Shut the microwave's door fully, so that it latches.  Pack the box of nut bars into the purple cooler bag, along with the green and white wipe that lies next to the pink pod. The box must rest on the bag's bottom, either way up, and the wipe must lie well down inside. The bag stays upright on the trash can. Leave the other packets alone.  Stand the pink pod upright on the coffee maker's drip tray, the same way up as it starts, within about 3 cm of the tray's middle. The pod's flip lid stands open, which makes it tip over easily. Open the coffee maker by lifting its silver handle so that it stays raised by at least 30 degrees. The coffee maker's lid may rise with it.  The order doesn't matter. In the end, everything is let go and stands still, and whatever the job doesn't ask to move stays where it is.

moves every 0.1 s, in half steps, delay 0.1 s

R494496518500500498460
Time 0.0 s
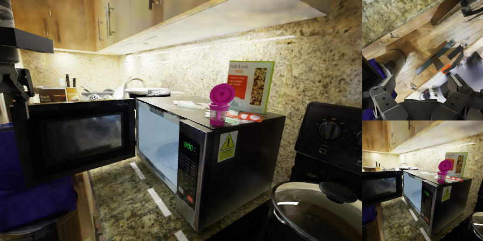C515 R415523331499600498510498401085

R487492538500500494460
R471484575502498488460
R462480601502498484460
R452474625504498480460
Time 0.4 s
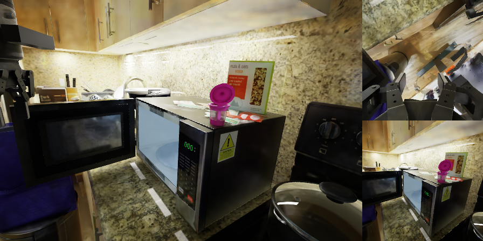C515 R412521340504600499510498401047

R451474633502498480460
R447472637504498480473
R449474637502498480488
R447474637502498478500
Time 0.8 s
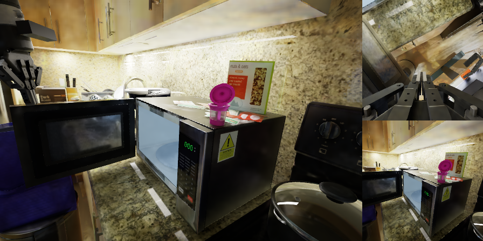C515 R403516364517599501512499401002

R449474637502498478500
R445480637504498478500
R443488635504498478499
R444534611502498476499
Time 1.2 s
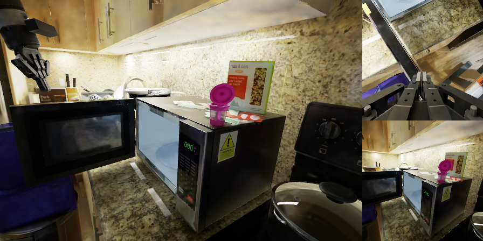C515 R393511389531595504513500401001

R448570587503500474499
R475594536502500478499
R500588502502500484499
R514568480500500490499
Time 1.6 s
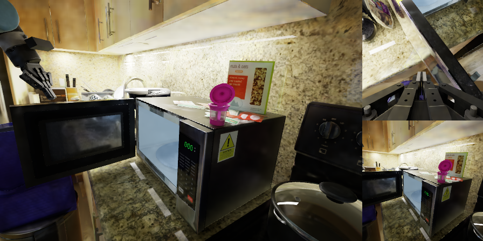C515 R386522403544589507514501401001

R510548484498500494499
R506524490
R502514494
R500506498
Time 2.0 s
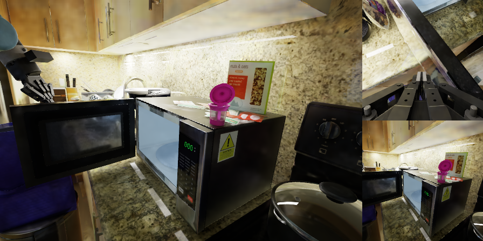C515 R388530401548588507514500401001

R500506498
R500504498
hold
hold
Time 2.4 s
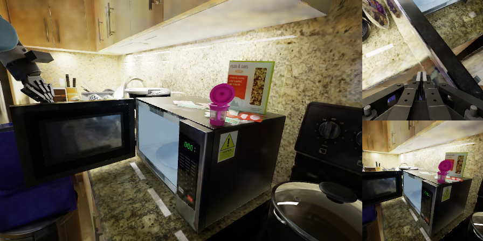C515 R388530401547588506514500401001

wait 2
R512502482500498498499
R527502467502498496499
R555502435502494490499
R574500417502490486499
R594500404502486482499
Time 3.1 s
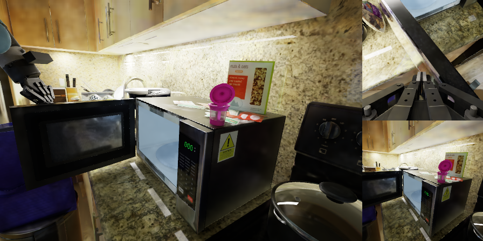C515 R396531391552585509517500401001

R602498408504486482499
R612496416506484480499
R617496424506484480499
R625496438506484478499
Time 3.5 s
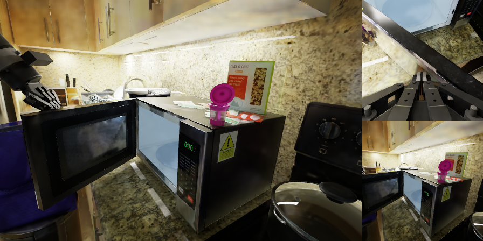C515 R413531377559579515525500403001

R629496449506484480499
R633496463506484480499
R635496473506482480499
R638498487508484480499
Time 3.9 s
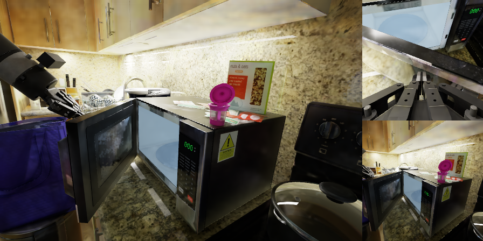C515 R440531367568569526536500407001

R638498497508484480499
R638498513508484482499
R636496523508484480499
R619496530510484484499
